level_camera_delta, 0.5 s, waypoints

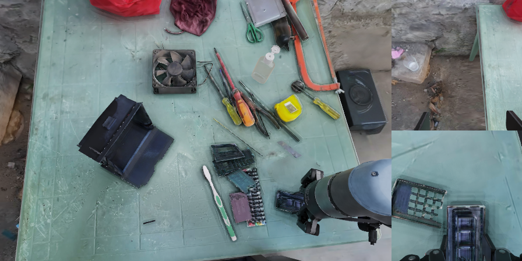R 283 672 54, 0 100 0, -24 0 -97, 43. L -502 271 99, -3 88 48, 100 -2 10, 87. Camera 692, 5 94 33, 100 -5 0

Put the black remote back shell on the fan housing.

R421440518500507501460
